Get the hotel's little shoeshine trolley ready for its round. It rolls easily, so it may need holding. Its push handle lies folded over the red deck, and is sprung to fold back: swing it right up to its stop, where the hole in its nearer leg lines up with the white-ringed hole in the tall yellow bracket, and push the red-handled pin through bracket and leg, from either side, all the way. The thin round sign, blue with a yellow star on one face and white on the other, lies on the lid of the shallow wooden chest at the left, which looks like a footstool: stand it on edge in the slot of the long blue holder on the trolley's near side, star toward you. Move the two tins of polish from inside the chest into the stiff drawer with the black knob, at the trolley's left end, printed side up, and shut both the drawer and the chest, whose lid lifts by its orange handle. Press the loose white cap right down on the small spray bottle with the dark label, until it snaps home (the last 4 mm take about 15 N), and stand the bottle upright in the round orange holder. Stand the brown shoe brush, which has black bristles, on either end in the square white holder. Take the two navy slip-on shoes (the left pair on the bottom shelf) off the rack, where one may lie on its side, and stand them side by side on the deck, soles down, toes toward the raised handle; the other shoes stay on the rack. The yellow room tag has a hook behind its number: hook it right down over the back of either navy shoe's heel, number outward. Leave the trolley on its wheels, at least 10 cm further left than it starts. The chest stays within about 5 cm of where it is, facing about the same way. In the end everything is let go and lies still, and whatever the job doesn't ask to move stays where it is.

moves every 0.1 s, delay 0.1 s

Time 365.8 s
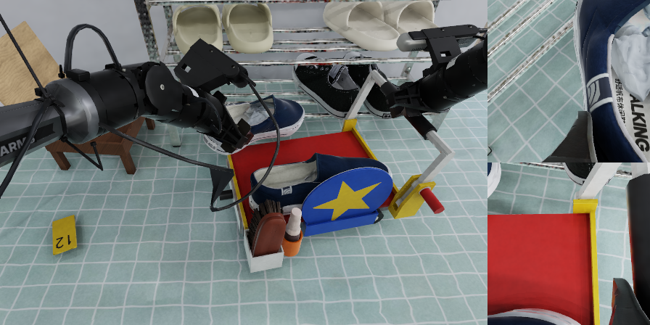C546 R569585365489582556598499520026 L495588360544572554566515426072

L517477511500519488490
L516477510502519486490
L515478509503518484490
L515481508505518483490
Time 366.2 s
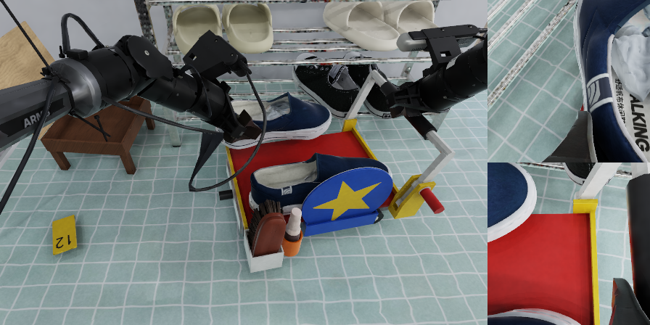C546 R569585365489582556598499520026 L500587362563568538548504413072

L515483508505517482490
L513497505505516484490
L511506503504514487490
L509510502503512489490
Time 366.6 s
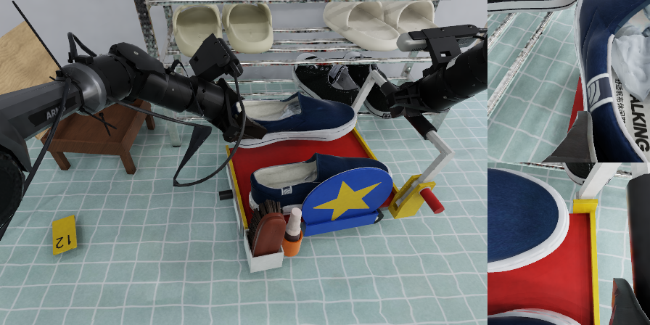C546 R569585365489582556598499520026 L504590363578557526531501405072

L506503502502508492490
L505498502502506493490
L504494503503504493490
L504494503503503493490
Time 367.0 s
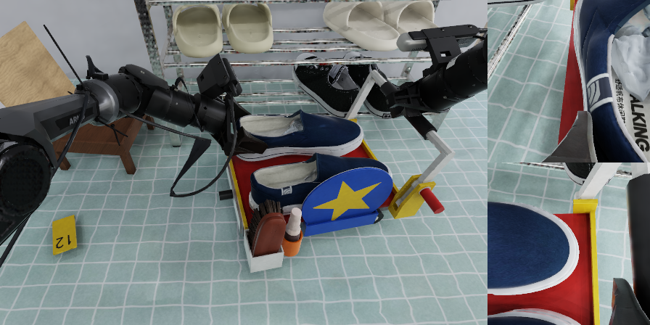C546 R569585365489582556598499520026 L505597362581555518523499403072

L503494503502503493490
L503493503502502493490
L503492503501502494490
L503491503502501494490
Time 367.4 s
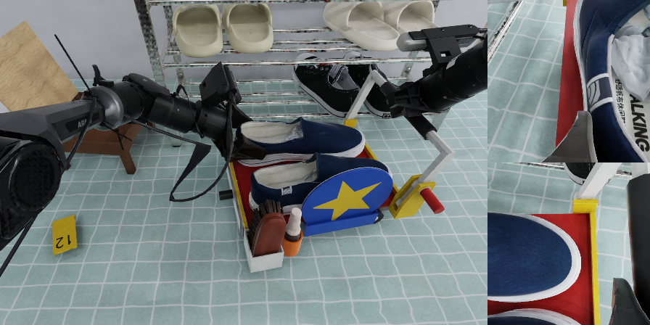C546 R569585365489582556598499520026 L506601362583554515519499402072

L503490503502501494490
L502490503502500494490
L502488502501500494490
L501487502501499494490
